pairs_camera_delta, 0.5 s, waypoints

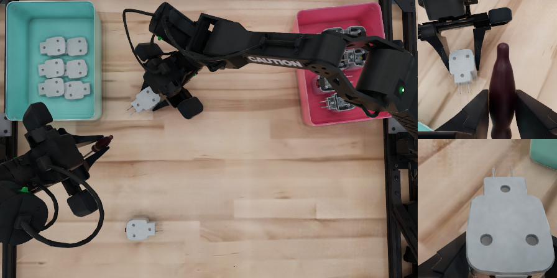R -128 -89 677, -67 51 54, -60 -80 1, 42. L -189 11 523, 59 -35 73, 47 88 4, 16. Camera 700, 2 -4 -100

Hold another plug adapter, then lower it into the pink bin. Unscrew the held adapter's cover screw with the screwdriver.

R: position x=+0 y=+0 z=+0 grip=-7 | L: position x=-18 y=+48 z=+67 rotation rx=-9.8 ry=-30.2 rz=+21.8 grip=-7
